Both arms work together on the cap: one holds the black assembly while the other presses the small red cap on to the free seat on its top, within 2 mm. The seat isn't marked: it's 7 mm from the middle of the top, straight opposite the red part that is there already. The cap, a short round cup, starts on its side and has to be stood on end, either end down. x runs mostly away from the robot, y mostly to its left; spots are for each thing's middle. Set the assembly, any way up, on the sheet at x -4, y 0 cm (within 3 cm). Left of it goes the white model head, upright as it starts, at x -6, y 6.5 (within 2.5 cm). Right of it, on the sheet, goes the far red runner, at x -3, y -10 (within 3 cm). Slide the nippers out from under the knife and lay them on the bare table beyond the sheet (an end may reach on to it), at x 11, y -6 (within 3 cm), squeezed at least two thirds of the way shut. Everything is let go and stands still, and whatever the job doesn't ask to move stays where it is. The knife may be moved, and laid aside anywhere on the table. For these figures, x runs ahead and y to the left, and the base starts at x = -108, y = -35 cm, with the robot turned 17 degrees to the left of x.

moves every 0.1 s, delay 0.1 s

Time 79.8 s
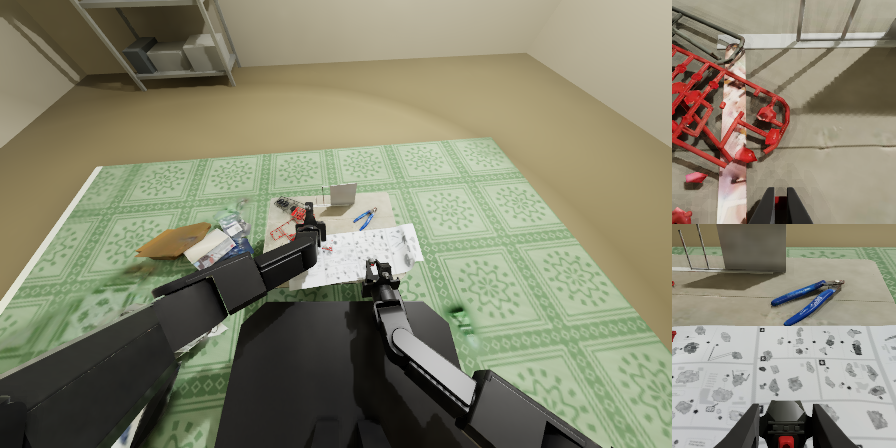C560 R525646299488534593599501513026e586607212 L476663338497574567600500504006e425595268

R475492533508501500490 L502458503489501499495
R477496530507502499490 L504459501488501498495
R477498527506501500490 L506462496487502499495
R475497527505501500490 L505463495487502499495
R477496529506501500490 L504464495487502499495
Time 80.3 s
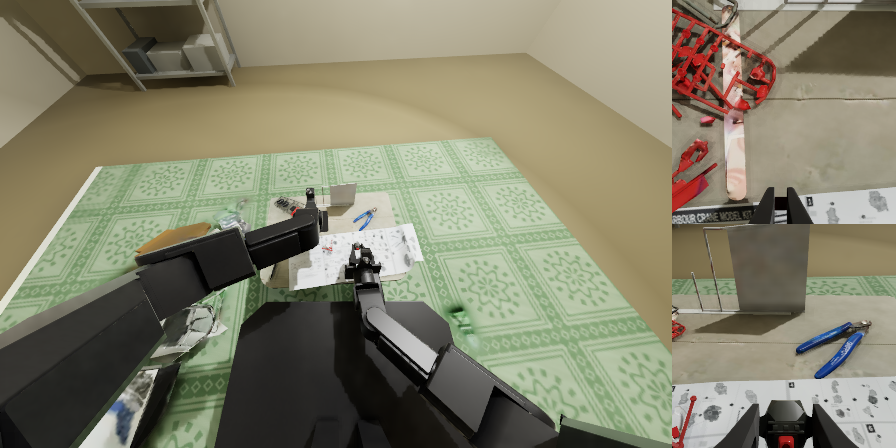C560 R514643312491523597600501509026e573611221 L479649333498592540600500506006e421584279

R476495530507501500490 L504466496487501500495
R477497529506501499490 L505469496487501500495
R486500519503501499490 L512471494487501500495
R495501509 L519473491487501499495
R501501503 L530478490490502499495
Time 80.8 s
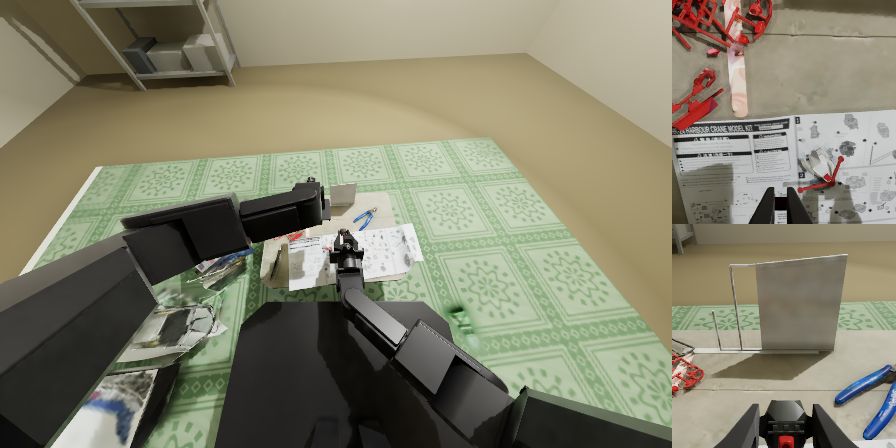C560 R503641323492515599600501508026e562613230 L481637326498600509600501509006e422572291

R502501502 L537483489492502499495
R501501502 L535488488493502499495
R502501502 L530492492494501500495
R501502501 L524495496494500501495
L522496499495500501495e523488513
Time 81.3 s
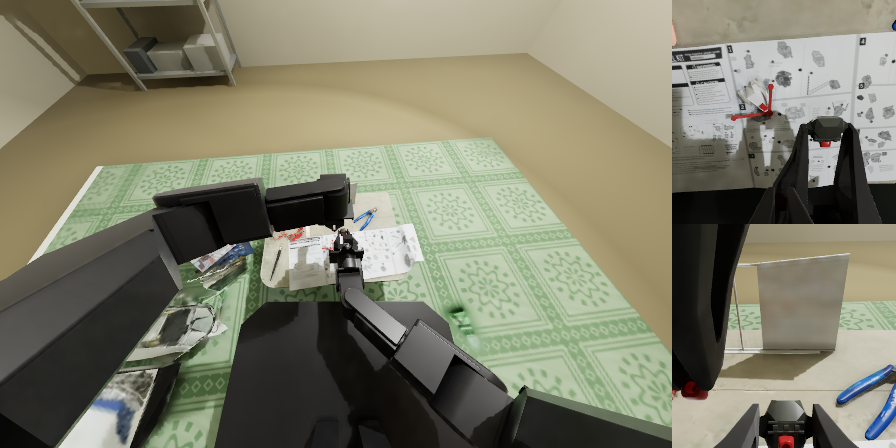C560 R504641323492515599600501508026e562613230 L498631318500600491600500507006e434568298

L518497500496500500495e519487512
L508496507
L501501509
L498506511
L499508510
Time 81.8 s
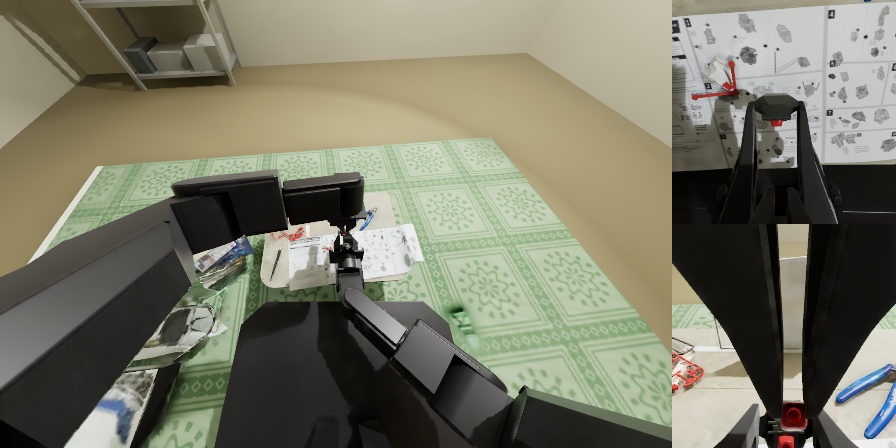C560 R504641323492515599600501508026e562613231 L505631316501599485600500507006e442566301

Re504500506 L499507509
Re504500507 L500506508e505497503
R497501500 L500508506e504497503
R498502498 L499506508
R499503497 L499503508
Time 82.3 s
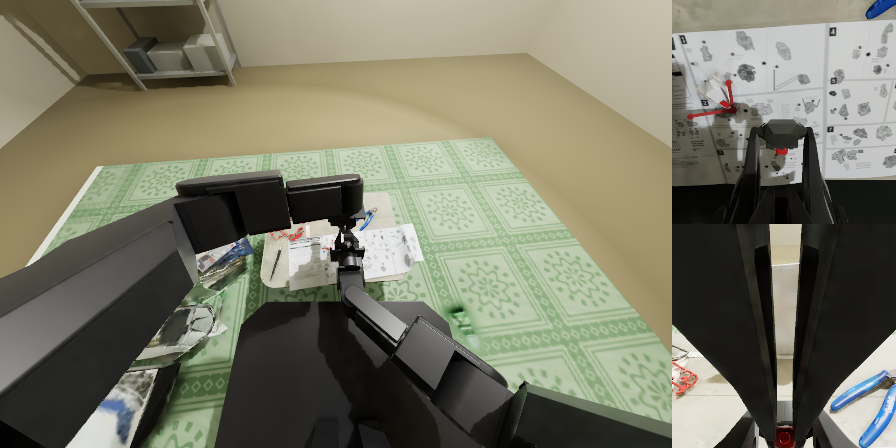C560 R505641324493514599600500507026e563612232 L505635319501599485600500507006e443566301

R499503497 L499502505
R500502499 L499500504
L500499503
L500499503
L500500503
L500500502
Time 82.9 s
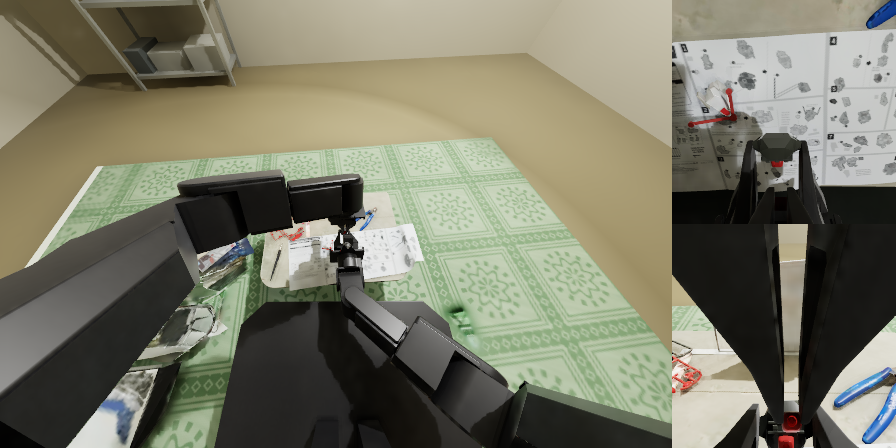C560 R504641323492514599600500508026e563612232 L505636320500599486600501507006e443566301

L499500502
L499499502
L500499502
L500499502
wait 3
L499503503
L499505505
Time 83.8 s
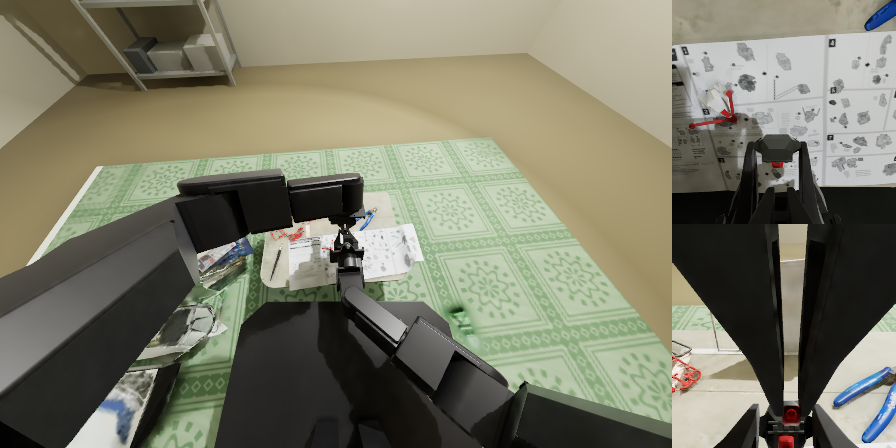C560 R504641323492515599600500508026e563612232 L505636320500599486600501507006e444566301

L497507506
L497507507
L498506504
L499504502
L500503500
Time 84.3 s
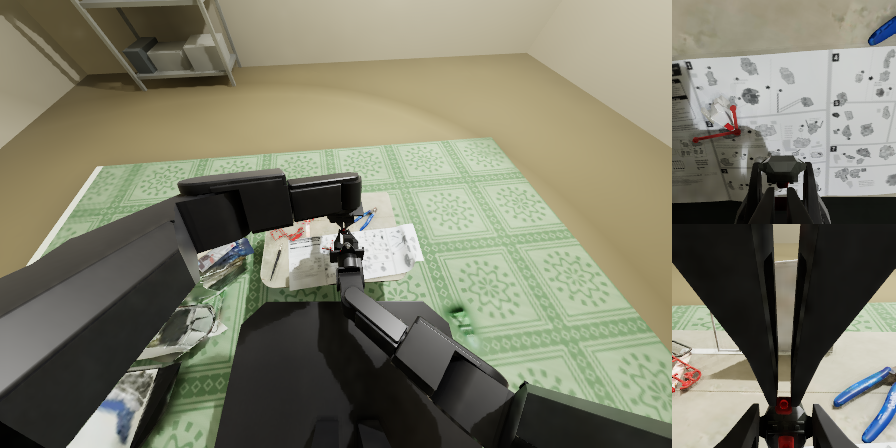C560 R504641323492515599600500508026e563612232 L504637323500599486600501507006e444566301

L501503500
L501503500
L500503499
L500503499
L500502499
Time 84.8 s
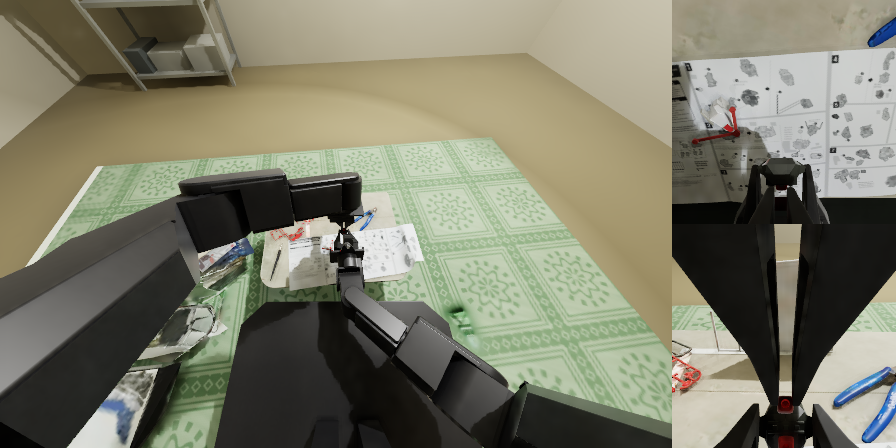C560 R504641323492515599600500508026e563612232 L504637323500599486600501507006e444566301

L499502500
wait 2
L500504501
L499506502
L499507503
R500502498 L497509503
R499502498 L497508504
L497508504
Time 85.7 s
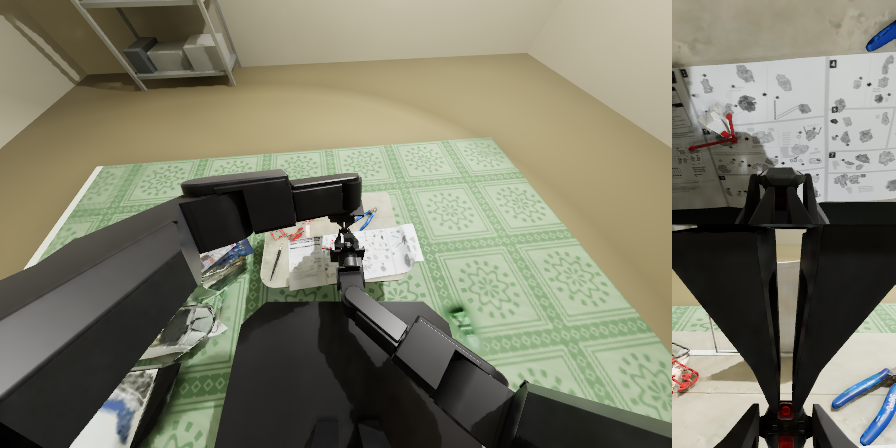C560 R504641324492514599600500508026e563612233 L504639324500599486600501506006e445566301

L498505502
L498504502
L498503502
L497503502
L497503502
L497503502
L497503502
L497503502
L497503501
L497502501
L497502501500499501514
L498502501500499501511
